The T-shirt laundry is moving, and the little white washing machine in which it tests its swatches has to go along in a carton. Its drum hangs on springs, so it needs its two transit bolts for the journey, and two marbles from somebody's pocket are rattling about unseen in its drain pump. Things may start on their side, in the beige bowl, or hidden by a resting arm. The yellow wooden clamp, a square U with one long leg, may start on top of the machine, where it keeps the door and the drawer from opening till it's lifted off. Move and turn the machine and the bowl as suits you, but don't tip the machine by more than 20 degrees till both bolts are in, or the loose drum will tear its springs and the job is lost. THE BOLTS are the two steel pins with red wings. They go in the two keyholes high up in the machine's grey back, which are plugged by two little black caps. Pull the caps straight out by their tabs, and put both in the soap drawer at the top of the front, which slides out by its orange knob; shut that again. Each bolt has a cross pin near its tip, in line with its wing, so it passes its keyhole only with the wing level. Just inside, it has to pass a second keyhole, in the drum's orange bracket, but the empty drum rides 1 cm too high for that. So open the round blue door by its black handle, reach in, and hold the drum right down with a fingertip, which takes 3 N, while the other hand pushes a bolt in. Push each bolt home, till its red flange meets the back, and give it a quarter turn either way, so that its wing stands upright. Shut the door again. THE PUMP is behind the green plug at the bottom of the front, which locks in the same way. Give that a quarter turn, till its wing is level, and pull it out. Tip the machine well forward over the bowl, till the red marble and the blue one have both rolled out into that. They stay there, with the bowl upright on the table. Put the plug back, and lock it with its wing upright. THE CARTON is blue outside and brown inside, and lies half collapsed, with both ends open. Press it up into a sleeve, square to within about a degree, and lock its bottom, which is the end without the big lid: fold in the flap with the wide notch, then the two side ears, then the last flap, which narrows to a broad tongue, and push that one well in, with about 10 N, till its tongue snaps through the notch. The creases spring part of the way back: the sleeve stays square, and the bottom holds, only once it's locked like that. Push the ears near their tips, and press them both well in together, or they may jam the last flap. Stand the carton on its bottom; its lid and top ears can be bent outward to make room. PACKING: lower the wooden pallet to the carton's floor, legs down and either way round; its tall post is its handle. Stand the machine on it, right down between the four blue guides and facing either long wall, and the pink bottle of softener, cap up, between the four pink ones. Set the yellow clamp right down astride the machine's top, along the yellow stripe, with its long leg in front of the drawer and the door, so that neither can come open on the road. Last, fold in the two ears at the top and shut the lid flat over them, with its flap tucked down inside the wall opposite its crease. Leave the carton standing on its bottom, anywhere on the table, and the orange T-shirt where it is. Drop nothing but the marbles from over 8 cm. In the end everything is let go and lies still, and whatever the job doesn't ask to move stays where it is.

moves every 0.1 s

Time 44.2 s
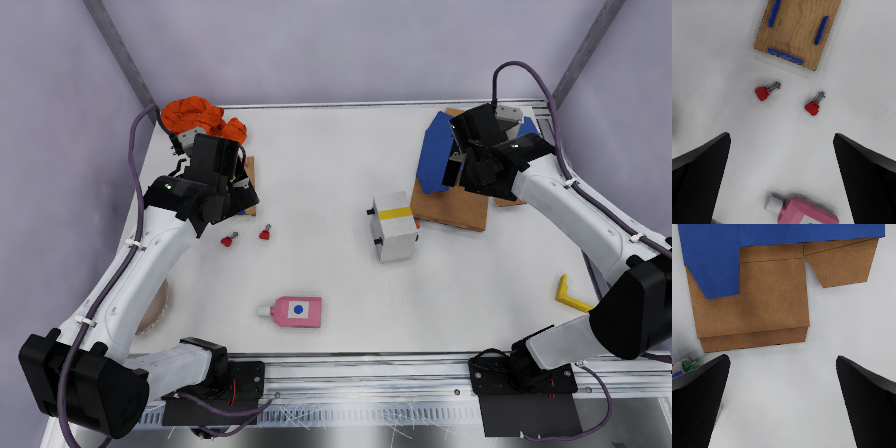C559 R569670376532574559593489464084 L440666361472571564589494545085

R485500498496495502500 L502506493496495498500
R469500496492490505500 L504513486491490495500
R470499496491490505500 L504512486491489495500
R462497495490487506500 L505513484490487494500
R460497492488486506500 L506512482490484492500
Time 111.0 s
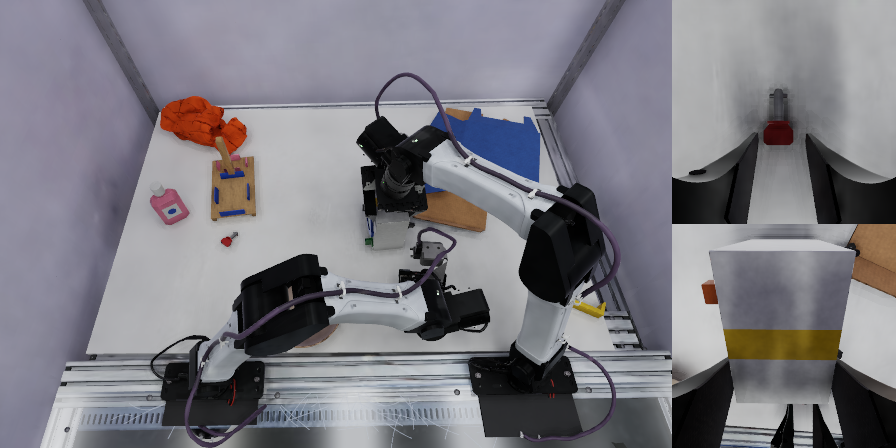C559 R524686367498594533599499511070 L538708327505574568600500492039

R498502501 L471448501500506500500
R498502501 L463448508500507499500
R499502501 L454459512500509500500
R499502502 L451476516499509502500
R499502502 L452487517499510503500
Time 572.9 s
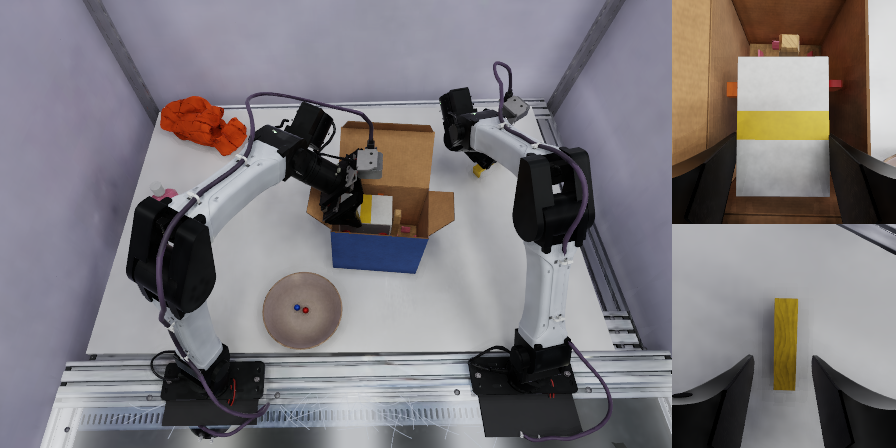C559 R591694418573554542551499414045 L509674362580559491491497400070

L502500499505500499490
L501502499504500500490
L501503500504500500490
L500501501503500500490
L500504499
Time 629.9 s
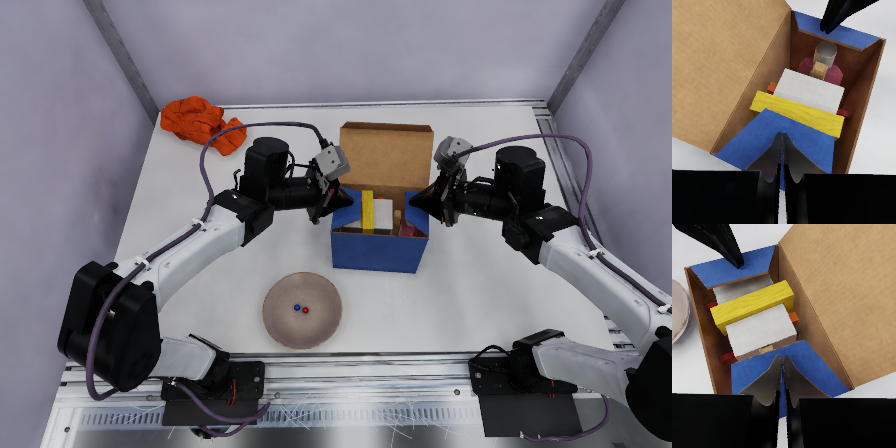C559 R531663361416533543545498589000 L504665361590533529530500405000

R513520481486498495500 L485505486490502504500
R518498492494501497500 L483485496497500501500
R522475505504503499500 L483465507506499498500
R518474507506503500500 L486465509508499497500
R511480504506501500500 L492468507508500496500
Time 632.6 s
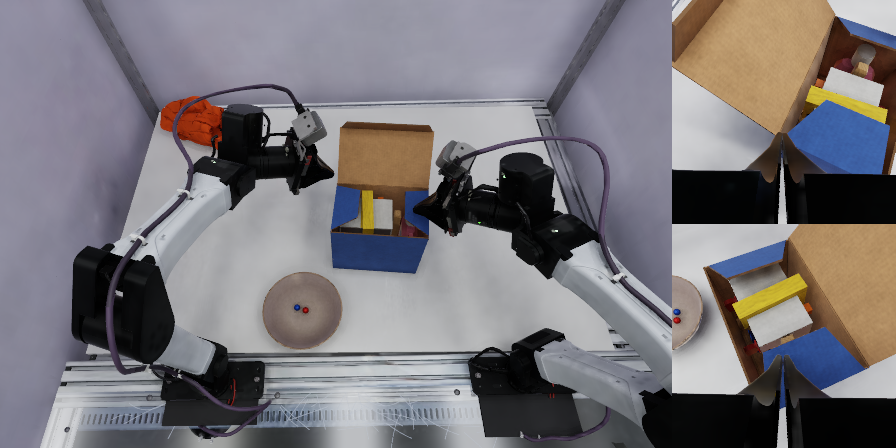C559 R532658354421536549552498585000 L495658374590532531532500405000

R489495504501521503500 L496504524499507499500
R485496500501523503500 L494502534499507499500
R487494500501518504500 L494506525498505499500
R491492505502520505500 L495509522497505500500
R492492506502523505500 L496508522497506499500
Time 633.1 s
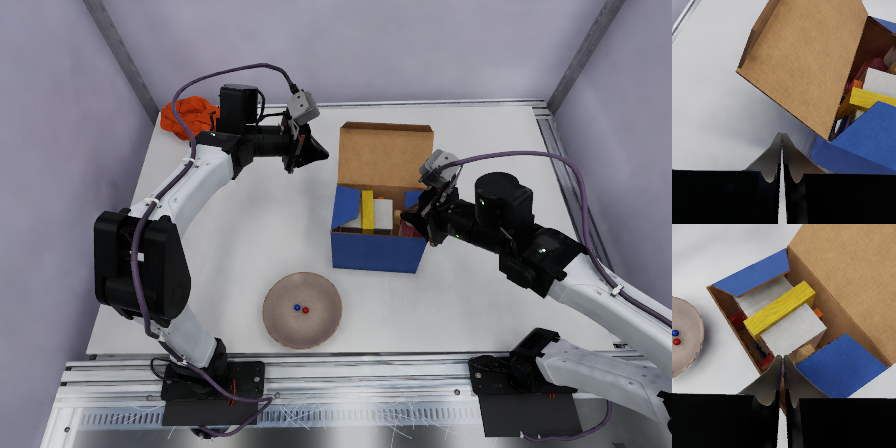C559 R526658351430536561565498576000 L492658387591531527528502404000

R486492502502524505500 L495504533498506499500
R488493501502519505500 L494506524497505499500
R487492504502524505500 L496510511495504500500
R483489503503528505500 L500509499494504500500
R476485498504530506500 L503505496496504499500
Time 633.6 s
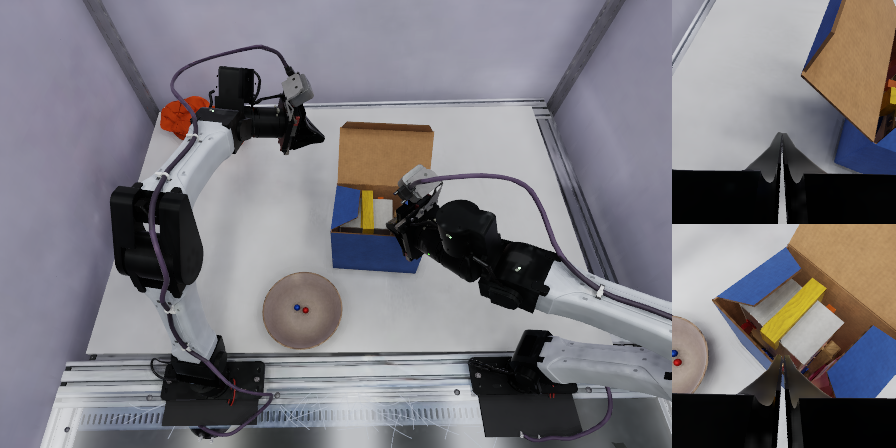C559 R517660346443538573577495563000 L490658398592530525526503403000

R476480498505529507500 L502504496496503499500
R486476505506530509500 L502507494496502499500
R496478509505525509500 L501507494495502500500
R498482507504522508500 L501507495496502500500
R497486504503518506500 L501507495496502500500
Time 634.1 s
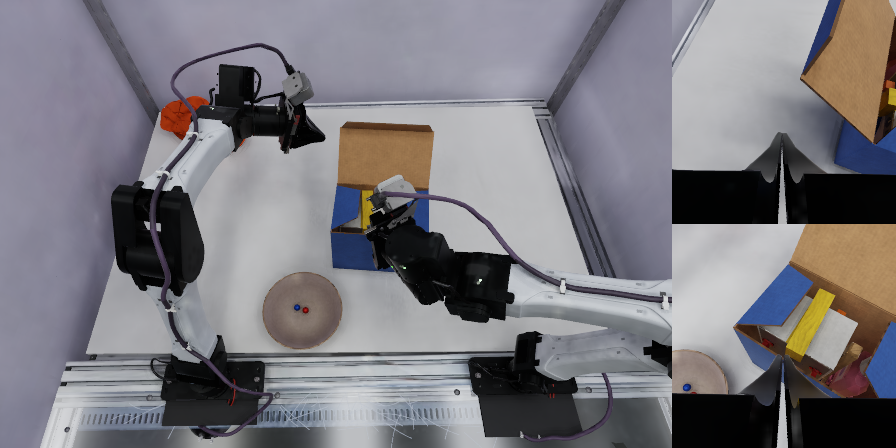C559 R510657344459533585590496544000 L490658398592530524524502403000

R494488501502516505500 L501506495496501500500
R494491500502514504500 L501504496497501500500
R496493500502513503500 L501502498
R496493500502512503500
R496493500502512503500
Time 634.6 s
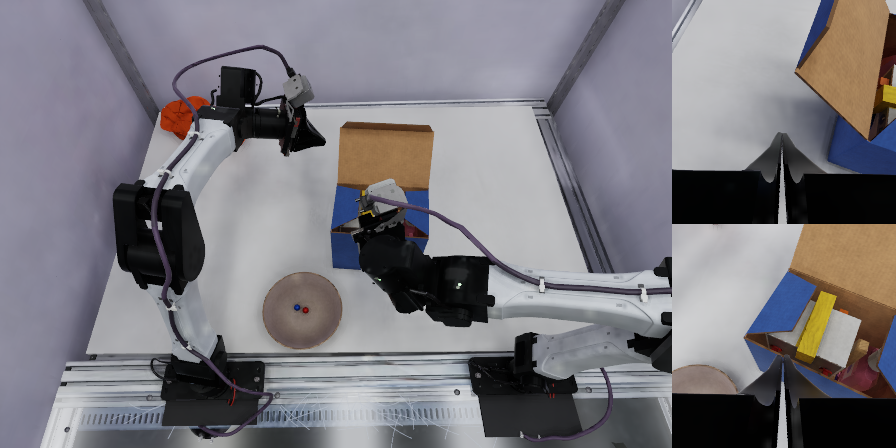C559 R507655343468531590594497535000 L490660396593531522523498403000

R497494500501511502500
R499495501501509502500
R502495502501507502500 L500498501
R503496502502505501500
R502496502502504501500
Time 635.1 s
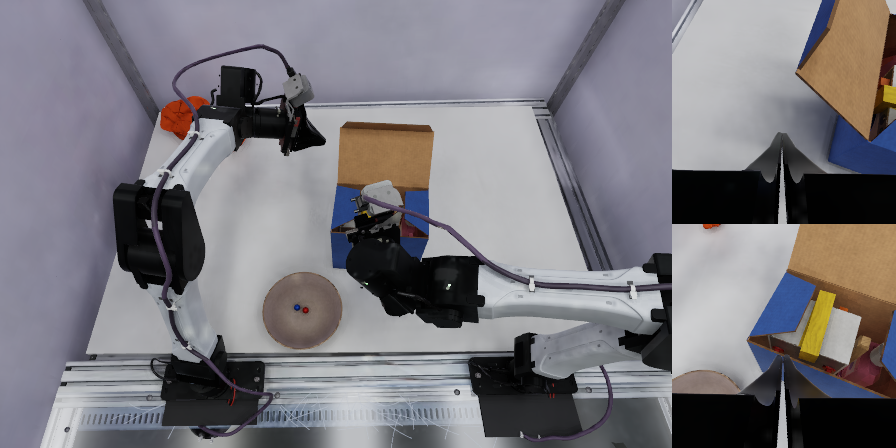C559 R506655343472530591595498530000 L490660397593531522523499403000

R502496502502504501500
R501496501501503501500
R500497501
R499498501
hold
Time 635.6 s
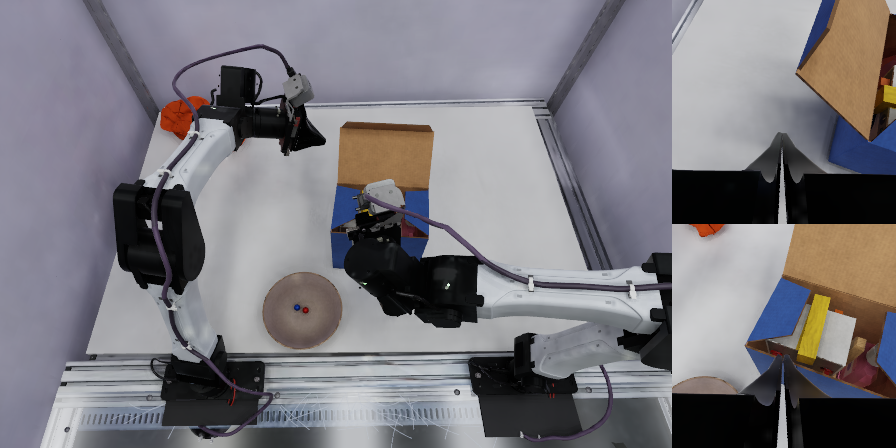C559 R506654343475529592596499527000 L490660397593531522523499403000

hold
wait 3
L512497502501498499500
L523493505502496499500
L533495500501497499500
L539499494500499500500
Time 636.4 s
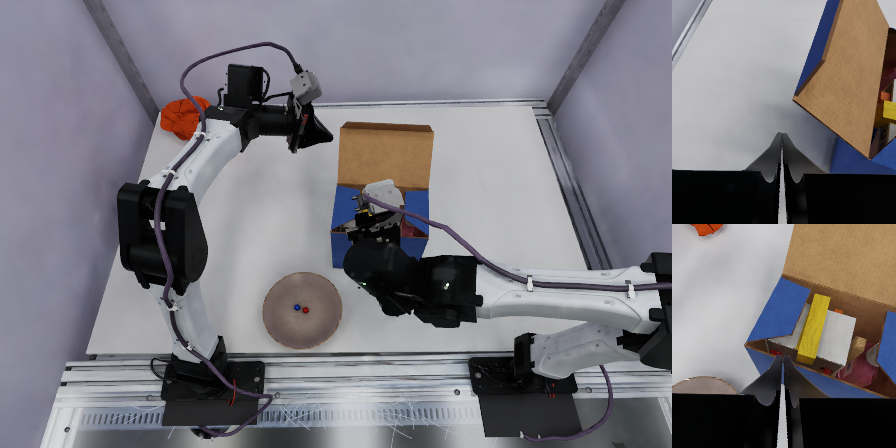C559 R506654344475529592596498526000 L496657397593529521522501402000

L527496483498499501500
L511492476496498502500
L499484471497496502500
L496472466500496501500
L495466461502496500500
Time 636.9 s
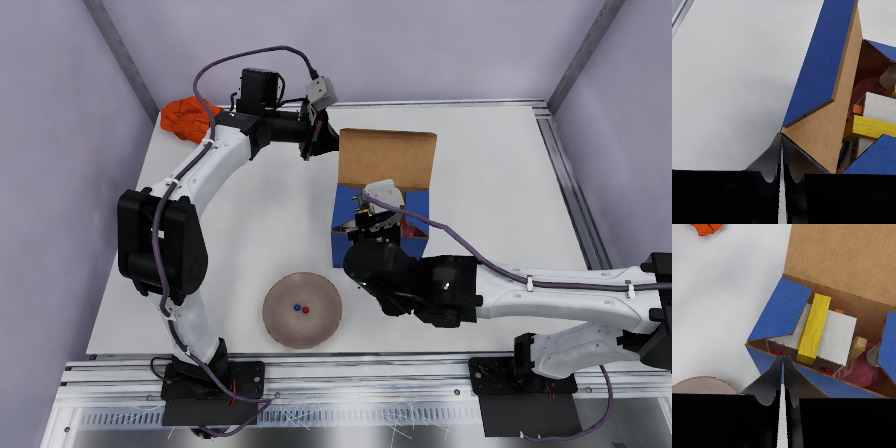C559 R506654344475529592596498526000 L501655389593530520521499402000

L496469457502497500500
L497483454
L496494454498497501500
L498504466489499501514
L500508480483501500514
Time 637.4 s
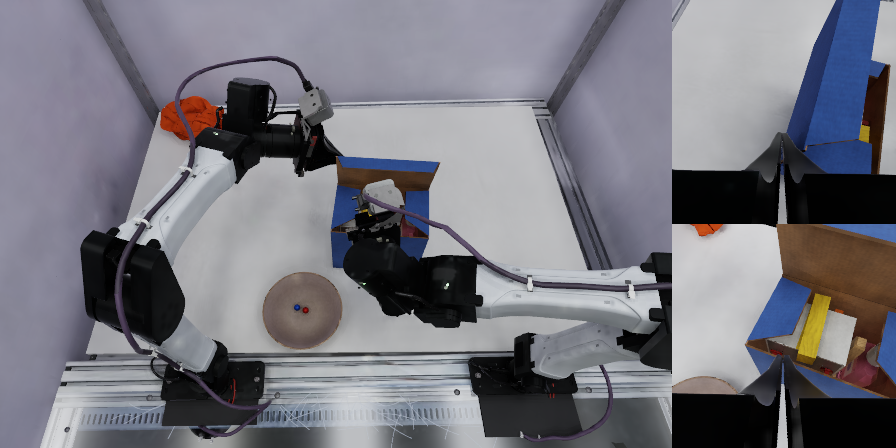C559 R506654344475529592596498526000 L500648375594529519520499402006

L502512491476503498527
L504516494471506497516
L505521493468507496525
L504522491467507496516
L504522489467506495525
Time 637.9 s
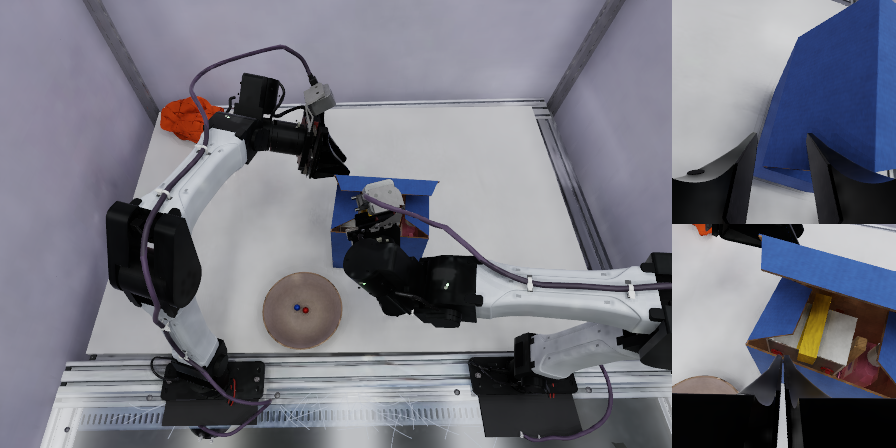C559 R506654343475529592596498527000 L502655376595529504513471405042

L505520488468506494516
L504514489475504495511
L504511489477504495509
L503509489479503496508
L503508491480503496507
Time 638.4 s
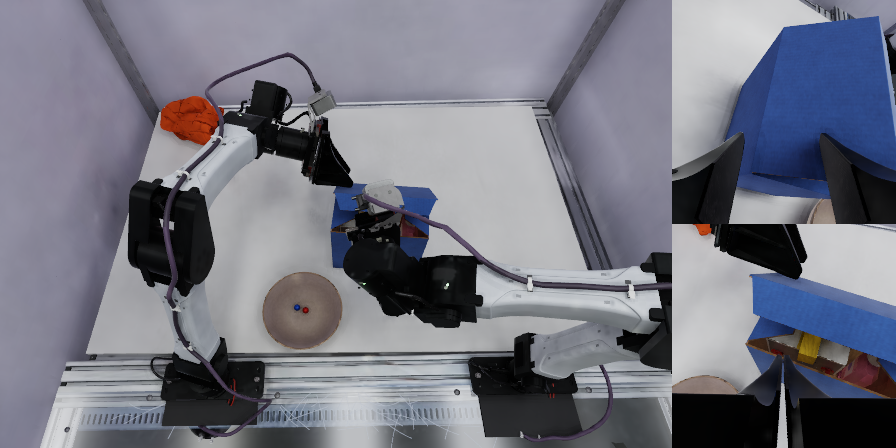C559 R506654343475529592596498527000 L504661375597523492506448415062

L503507491483502497500
L502507492486502497500
L502508491489501498500
L503510491491502497500
L503513490491502497500
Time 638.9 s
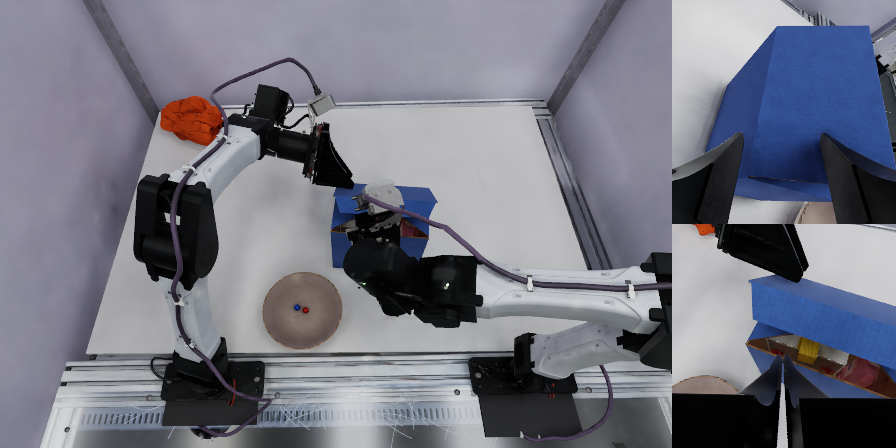C559 R506654343475529592596498527000 L504662374598519489502439420063

L503513490492502498500
L502513491492501499500
L501511492493501500500
L500511493494500501500
L501511493494500501500
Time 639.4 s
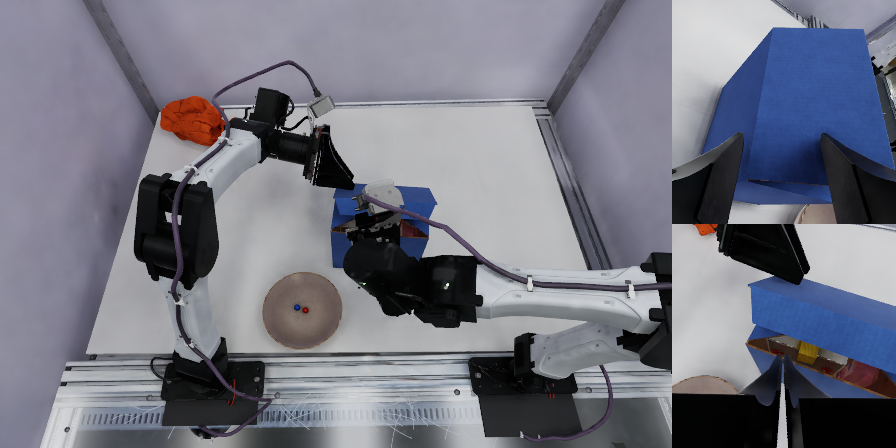C559 R506654343475529592596498527000 L505663374598516488500438422063

L501511493494500501500
L500510493494500502500
L499507496496500502500
L499504498
L499504498
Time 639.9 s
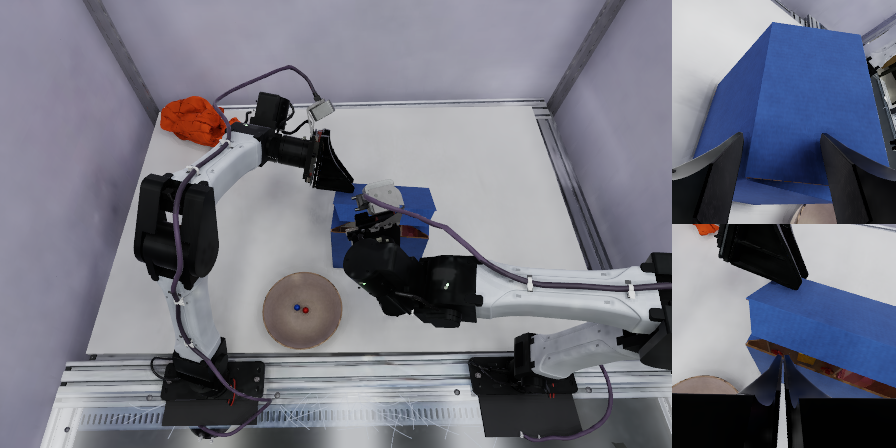C559 R506654343475529592596498527000 L504664373598515487500435424063

L500504498
L500504499
L500504499
L500503500
hold
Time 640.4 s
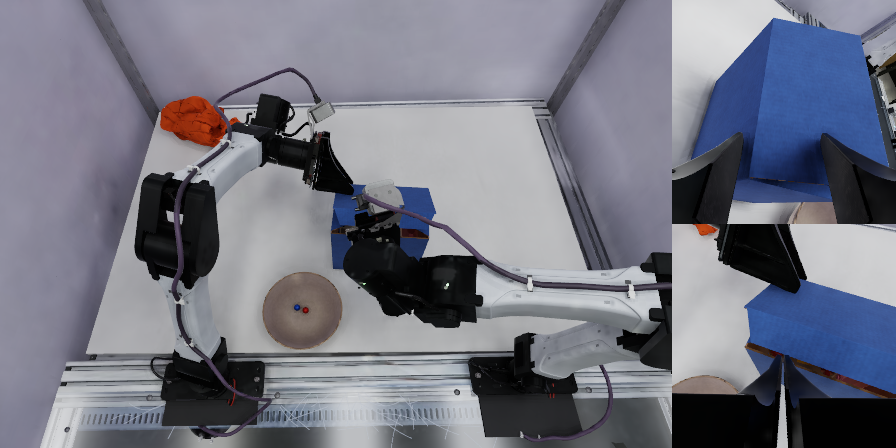C559 R506654343475529592596498527000 L504665372598516487500434425064

hold
hold
hold
hold
hold
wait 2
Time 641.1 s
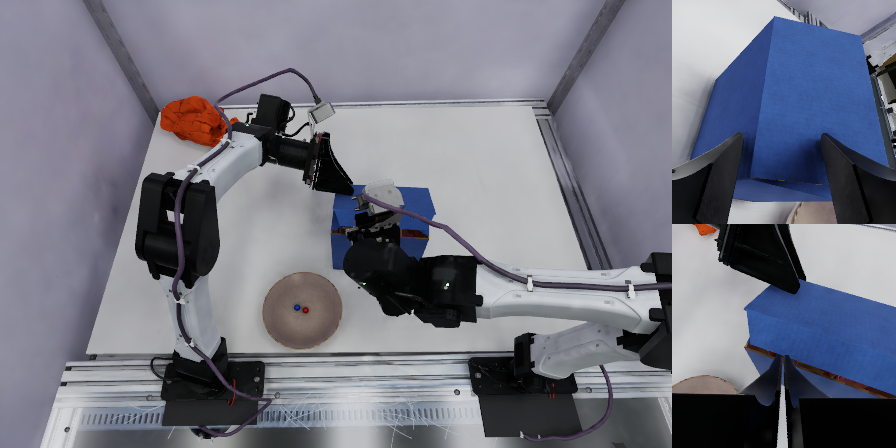C559 R506654343475529592596498527000 L504665372598516487501433426064

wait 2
R499499502501500502500
R498498506502500503500
R500501506
R501506506501499500500
R503509504
R504510503
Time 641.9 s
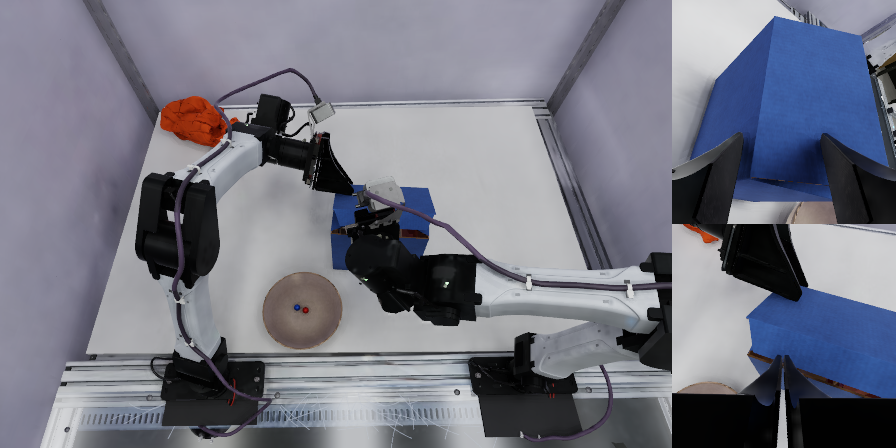C559 R505653345474527593596501527000 L504665372598516487501433426064

R503510502
R502511503500499499500
R503512504
R503513505
R503513505
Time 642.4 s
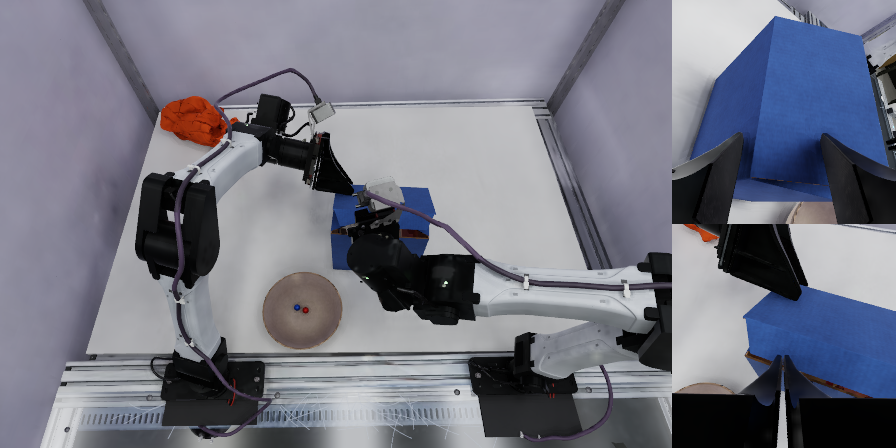C559 R505655346474527592596501527000 L504666372598516487501433426064

R502513504
R502512504
R502512504
R502513505
R502513505
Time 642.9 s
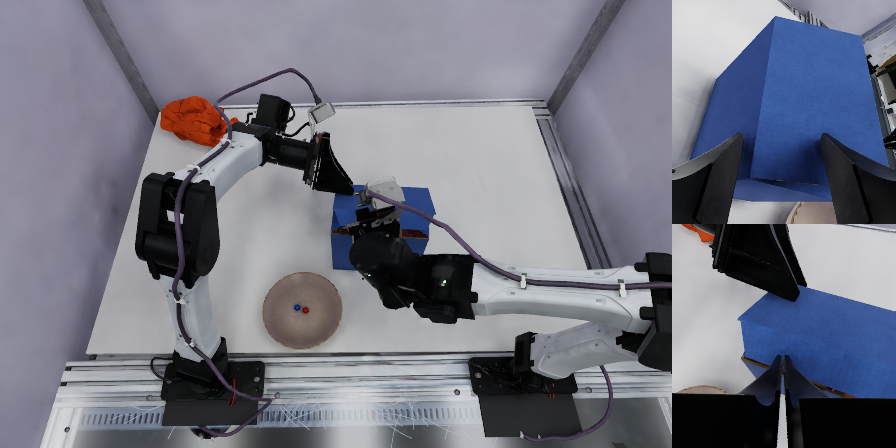C559 R506656347473527593596501527000 L504666372598516487501433426064

R502513505
R502514505
R503515506500499497500
R503516507500500496500
R504517508499500496500
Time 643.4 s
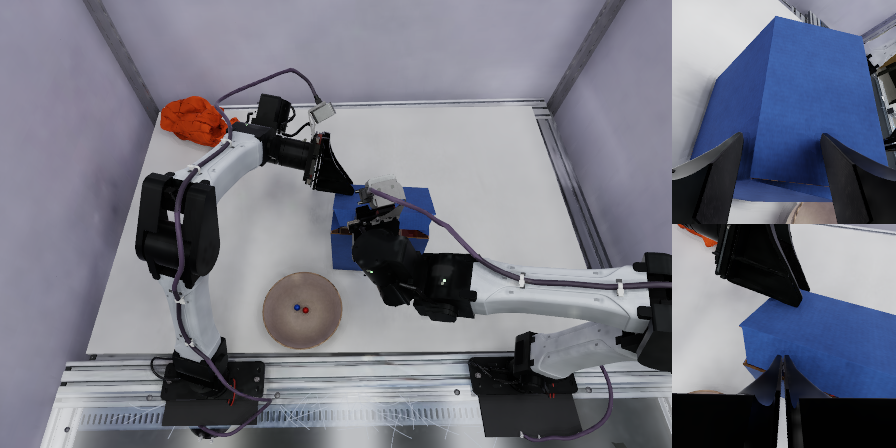C559 R505656348472526592596503528000 L504666372598517487501433426064

R505518509499500495500
R505518507499500495500
R506519506499500494500
R506520504499501494500
R507520504499501493500
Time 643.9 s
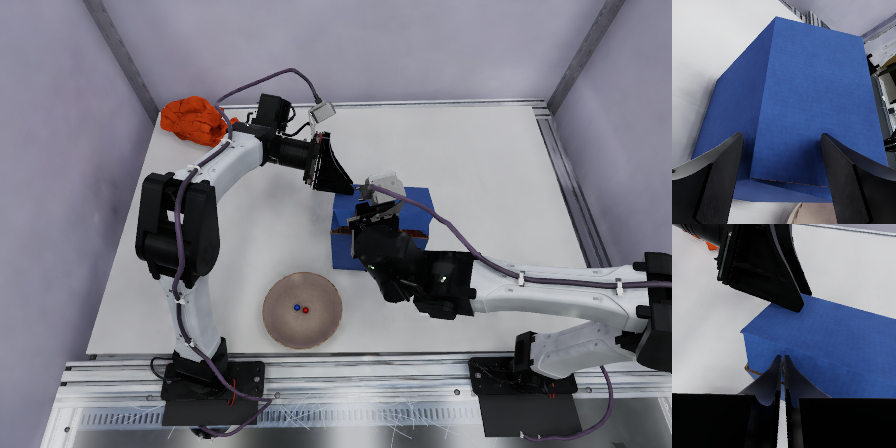C559 R504655349471525592596504529000 L504666372598517487501433425064

R507520504499501493500
R507520504499501494500
R507519504499501494500
R507516504499501494500
R507509504500502495500 L499499497
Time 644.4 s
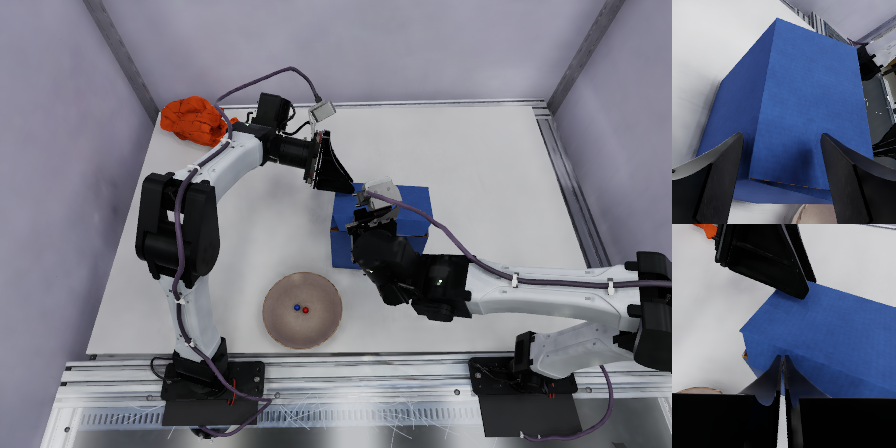C559 R504660349470527591595502531000 L504666373598517488502435424064

R507503505500503497500 L499499496
R508499505501504498500 L499499496
R508499505501504498500 L499499496
R508499505501504498500 L499499496
R507499505501504498500 L499499496
R508499505501504498500 L499499497
R508499505501504498500 L499499497
R508499505501504498500 L499499497
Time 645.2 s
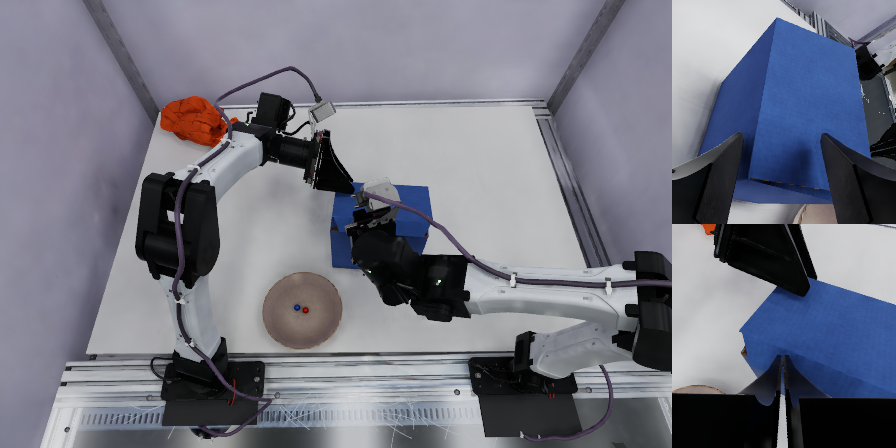C559 R504660349470528591595501531000 L504666373598517488502436423064

R508499505501504498500 L500499497
R508499505501504498500 L500499497
R508498505501504498500 L500499497501500499500
R508498505501504498500 L500499498505500499500
R511500498501506498500 L500500497506500499500
R513502493501508498500 L500501496507500499500
R513502492501508498500 L499500496507500499500
R512501490501508499500 L500499497507500499500
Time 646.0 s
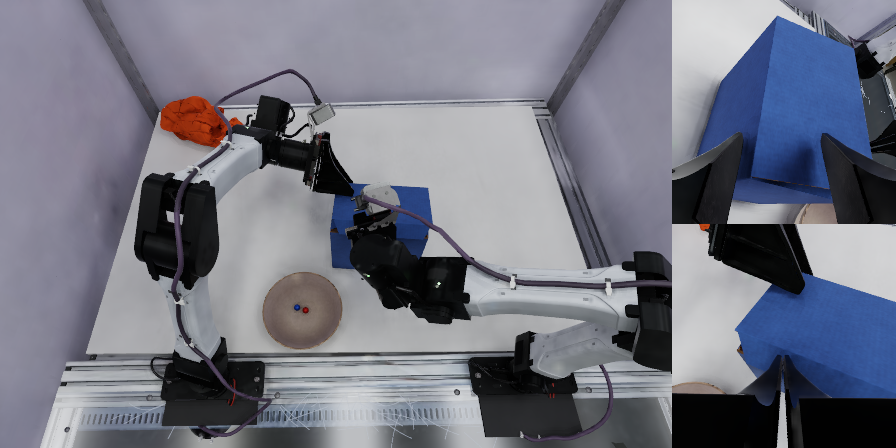C559 R505661348472529592596499529000 L504666373598516487501437423064

R508499488501506500500 L500498497507499500500
R504498486501504501500 L500498497507499500500
R501496485501502502500 L500498497507499500500
R500495488501502503500 L500498498506499500500
R498497488501500503500 L501498499506499500500
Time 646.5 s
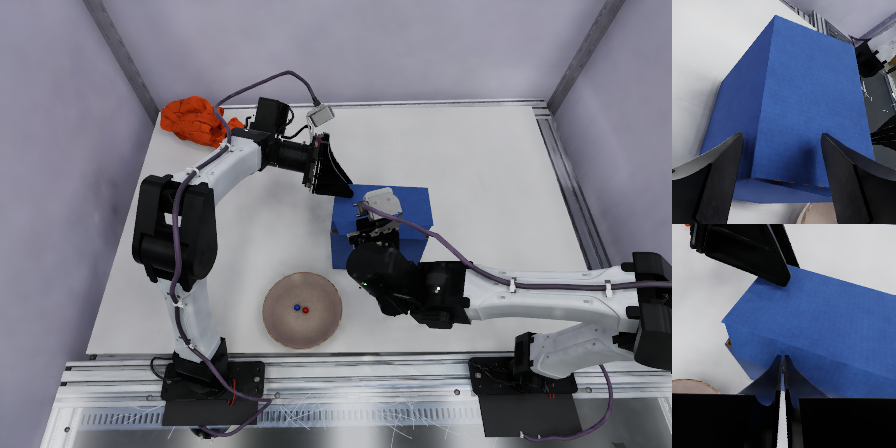C559 R508663347477529593597496525000 L504667372598516488500438421064

R496498487500499504500 L501498499506499501500
R494500486500498504500 L501498499505499501500
R494497487500499505500 L501497500505499501500
R494495489500499505500 L501498501504500501500
R494494491500499505500 L501498502504500501500
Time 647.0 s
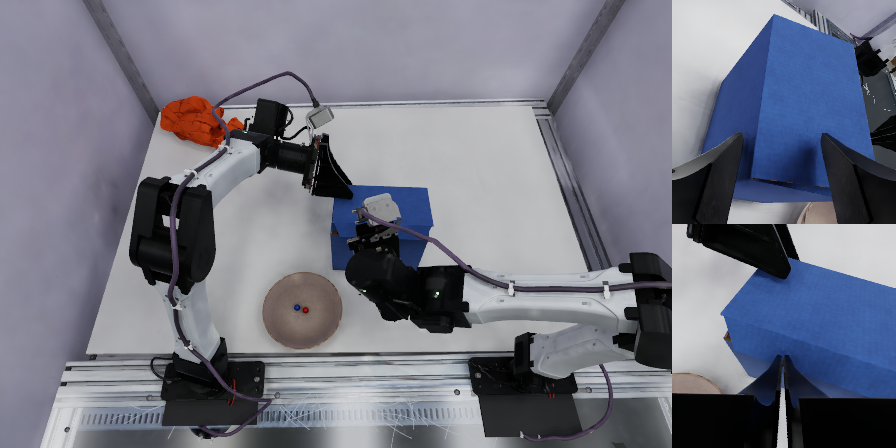C559 R508664345477529593596495526000 L504666371598516488501439420064

R494493491500499505500 L501498502503500500500
R494493491500499505500 L501498502
R494493491500499505500 L501498502
R495493492500499505500 L501498502
R496493495501500505500 L501498502
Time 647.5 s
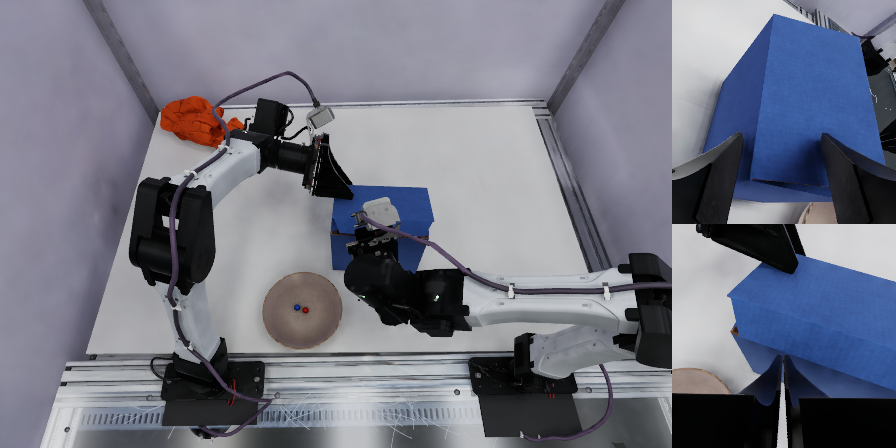C559 R507664343475529592596496527000 L504666371598517488501440420064

R498493498501500504500 L501498502
R499493500501501503500 L501498502
R499493501 L501498502
R499493501 L501498502
R498494500 L501499502
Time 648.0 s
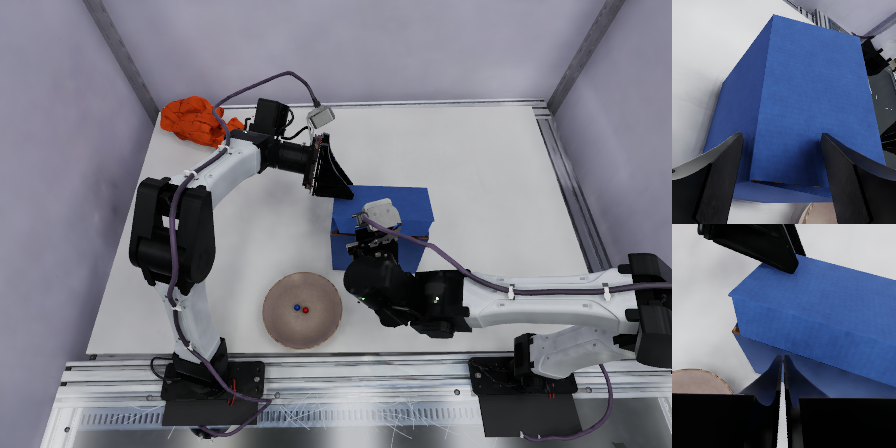C559 R507664343476529593597497526000 L504666371598517488501440420064

R498494500 L500499502
R498494500 L500499502
R498494500 L499499502
R498495500 L499499502
R498495500 L499499502
R499497500 L499500502
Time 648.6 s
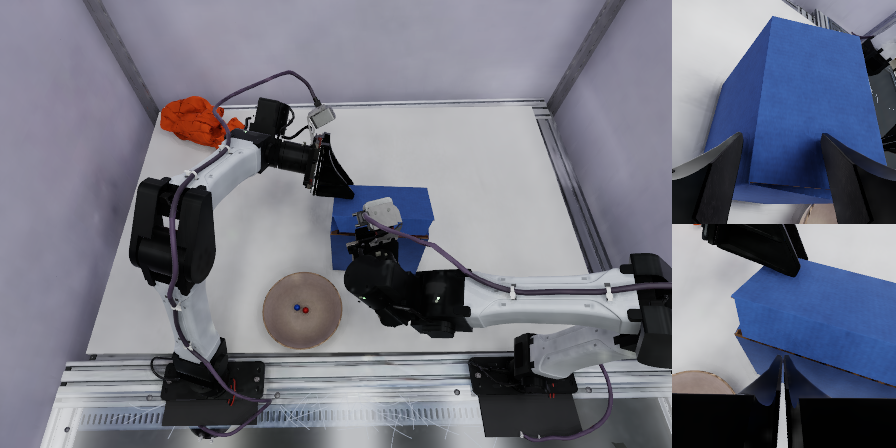C559 R506663343475528593597498526000 L504666371598517488500441419064

L499500502
hold
hold
hold
hold
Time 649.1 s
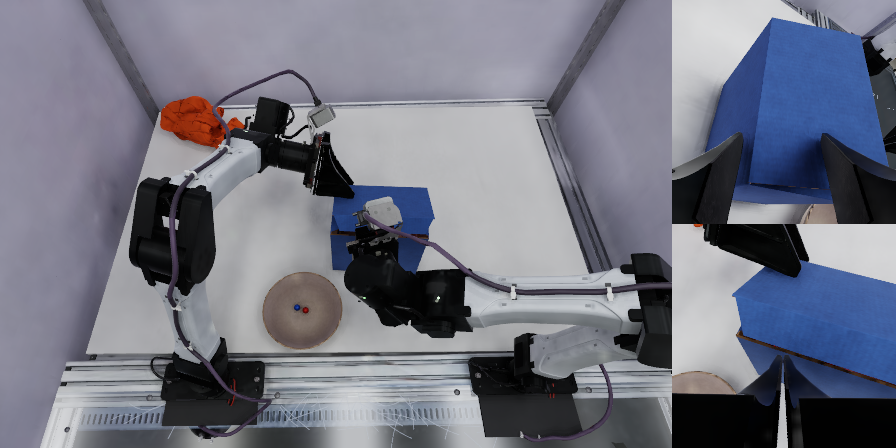C559 R506662343475528593597499526000 L504666371598517488500441419064

hold
R499500502499497500500
R497500505499495500500
R499501507499496500500
R501504507499496498500
R502508508499497497500
R502511507498497496500
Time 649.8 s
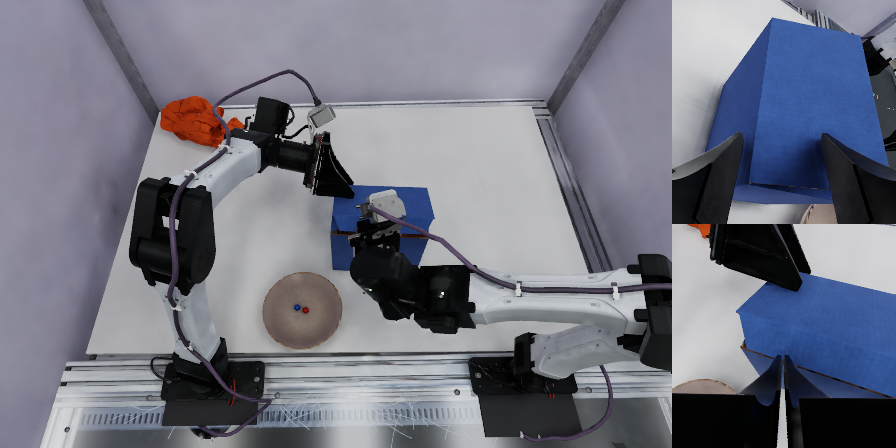C559 R506660345473526593596503527000 L504666371598517488500441419064

R501513506498497496500
R501515505498497495500
R501516505498497495500
R501517505498497495500
R501519505498497494500
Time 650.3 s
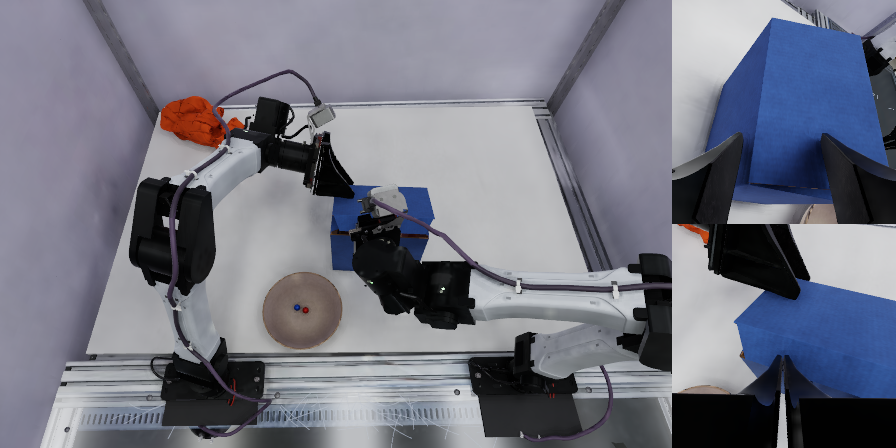C559 R506659347473525593596505527000 L504666371598517488500441419064

R502521506498497494500
R503522506498497493500
R503524507498497492500
R504524508498497492500
R505525509498498491500
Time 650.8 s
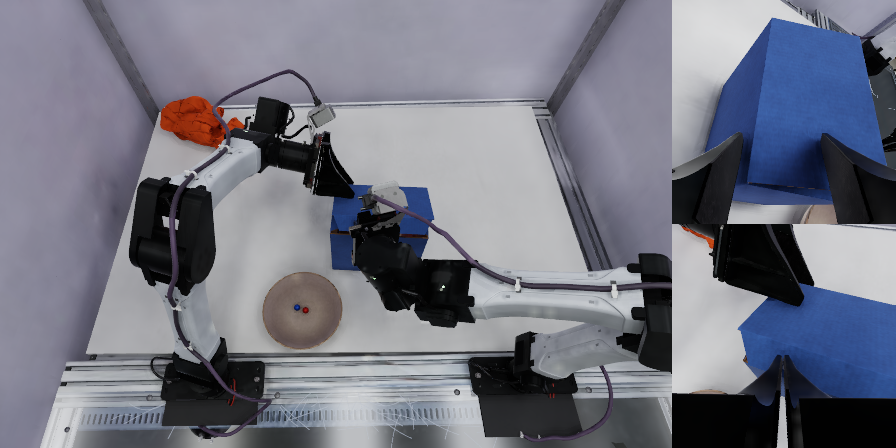C559 R505658348471524593596507528000 L504666371598517488500442419064

R506526509498498491500
R506527510497498490500
R507527509497499490500
R507528507497499489500
R508528506497500489500 L500502498
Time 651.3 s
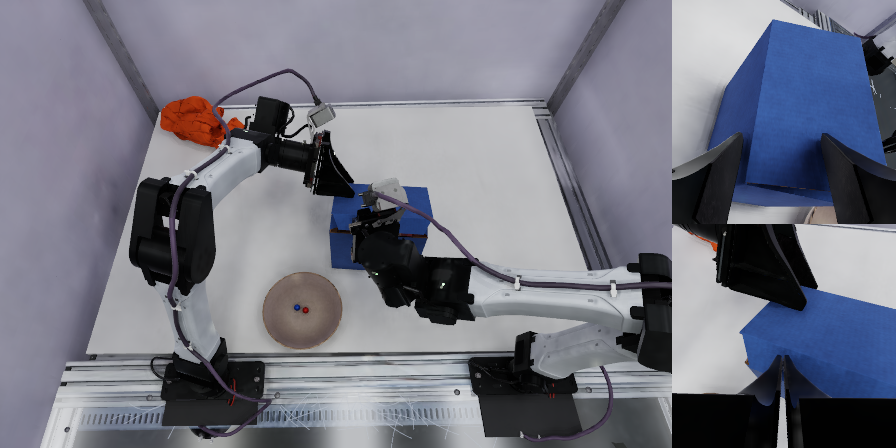C559 R504658349469523592595508530000 L505666372598517489500443418064

R508528506497500489500 L500502498
R508528506497500489500 L500501498
R508528506497500489500 L499501499
R508527506497500489500 L499501498
R508524505498501490500 L499502498
R509515505499502493500 L500502496497500501500
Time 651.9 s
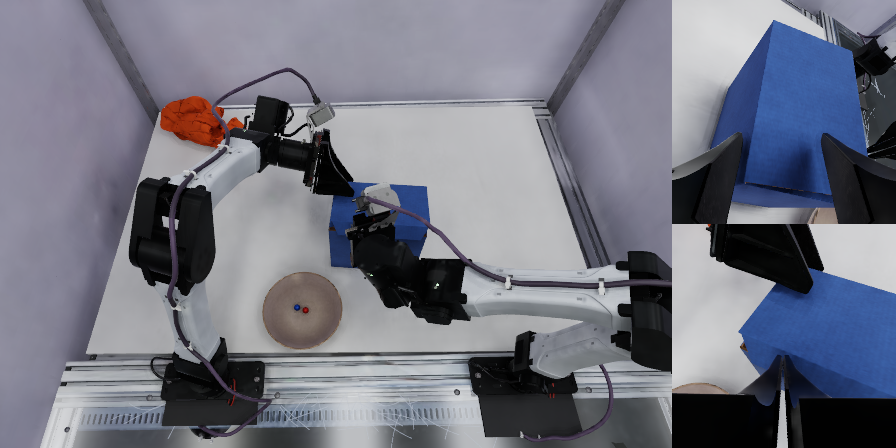C559 R503664349468528590594503533000 L504665372598517489501445417065

R510505506501503495500 L500502496496500501500
R510501506501504497500 L499502496497500501500
R510500506501504497500 L500501497
R510500506501504497500 L500501497
R510500506502504497500 L500501497
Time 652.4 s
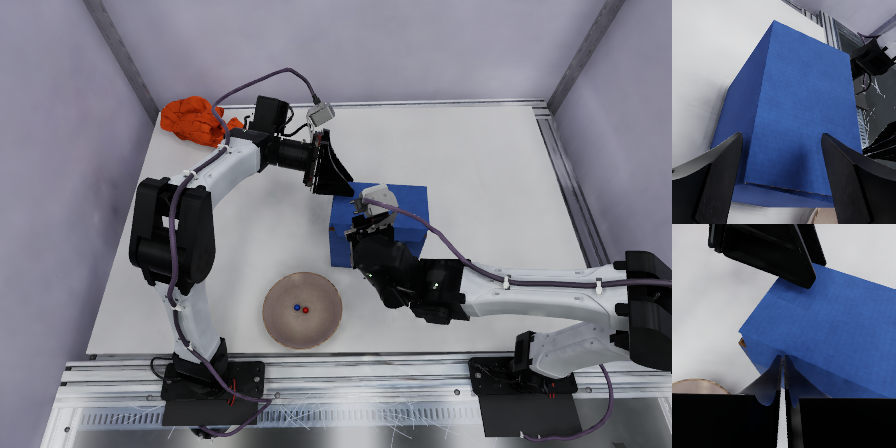C559 R503665349467529590594502534000 L504665372598517489501445417065

R510499506502505497500 L500501497
R510499506502505498500 L499501497
R511498506502505498500 L500501498
R511498506502505498500 L500501498
R511498507502505498500 L500501498
R511497507502505498500 L500501498
R511497507502505498500 L500501498
R514500499502507497500 L500501498
R517502492501509496500 L500501498
R518506484499508494500 L499501498496500500500
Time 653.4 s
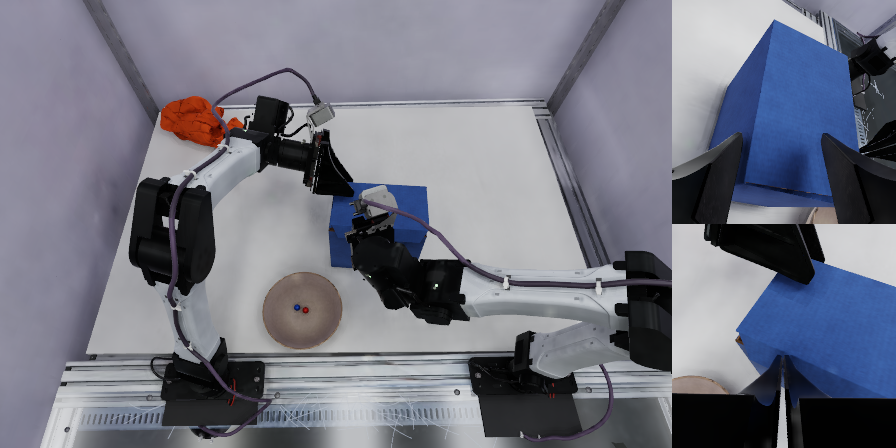C559 R505667348469531590594500533000 L504666372598517489501443418065

R518508477498507493500 L500501498494500500500
R515508476492504492500 L500500500494500500500
R513507477488501492500 L501499503496500500500
R507498482485500496500 L502498505498501499500
R500491484484499499500 L502498508
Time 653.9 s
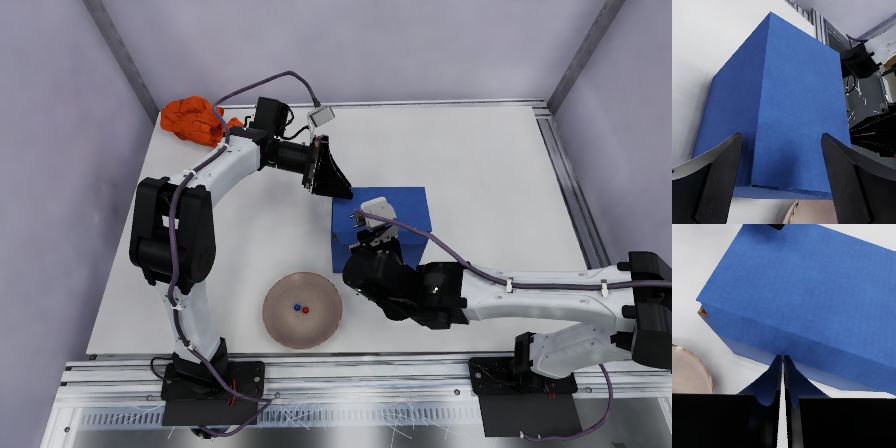C559 R511672343478543587595488530000 L504666370598518488503434425065

R496489485483499501500 L503498509503501497500
R493489485483499501500 L503499509505501497500
R492492484482498501500 L503499509506501497500
R492493484482498501500 L503499509507501496500
R490490487486499504500 L502499509507501497500
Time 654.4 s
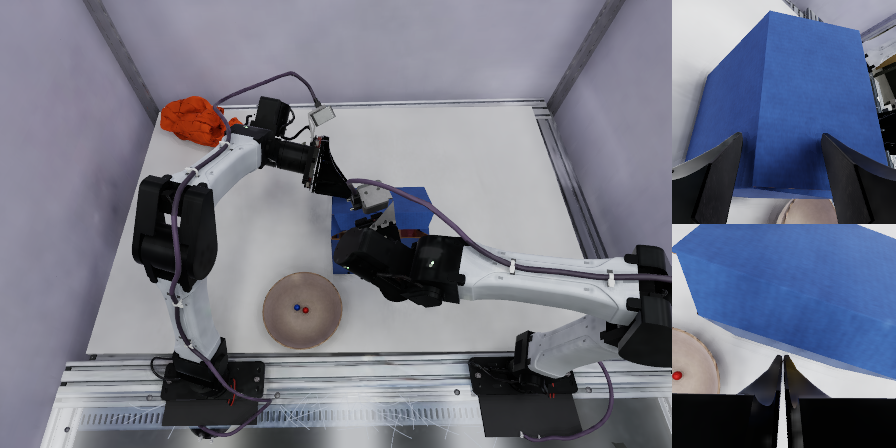C559 R511670342482559579595489530000 L504666370598518487503431428065

R487487489491499506500 L502498509508500497500
R485486491494499508500 L502498509508500498500
R484485492496499509500 L501498508508500499500
R483483495497500510500 L501499507507500499500
R482481495498500510500 L500499506506499500500
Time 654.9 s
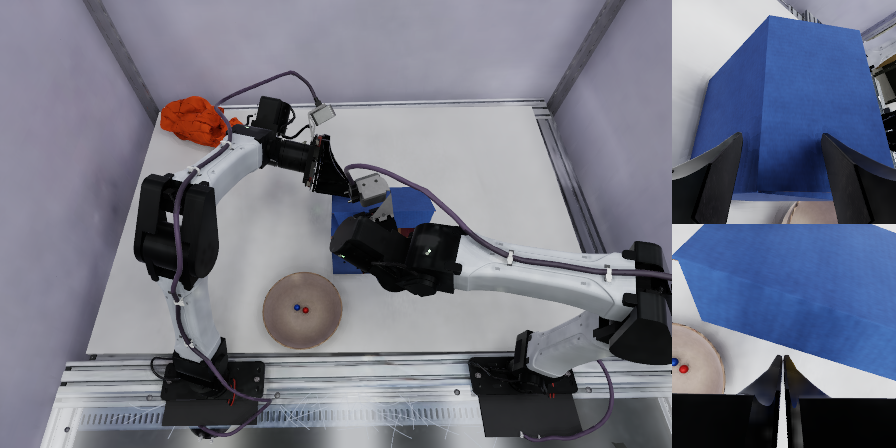C559 R511669342483563576595490530000 L504666371598516486501432426065

R482480496498500510500 L500499505505499500500
R483482494499499510500 L500499504504499500500
R485484493499499509500 L499499502
R486486492499499508500
R486486492499499508500
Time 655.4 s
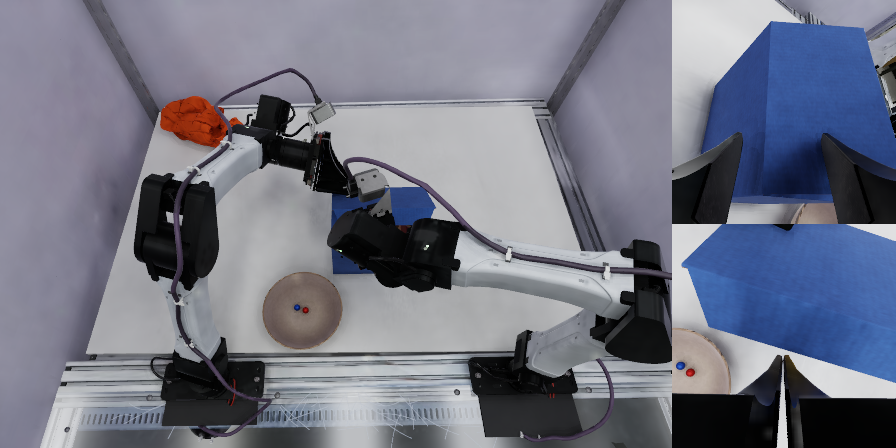C559 R509667343482563576595492529000 L505665372598516487500435424065

R486486492499499508500
R487486492499499509500
R488488493499499508500
R492492494499499505500
R495494494500499504500
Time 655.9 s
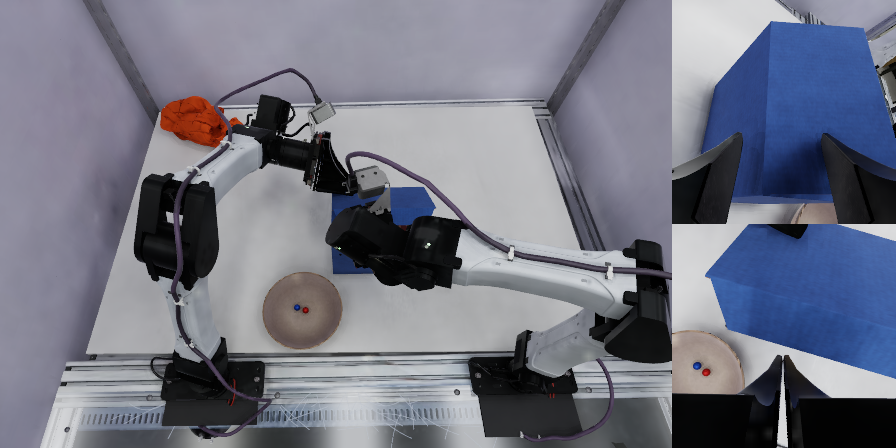C559 R507665342479563575596498529000 L505665372598516487500435424065

R497495496
R500498498
R501498500
R502498501
R502498501
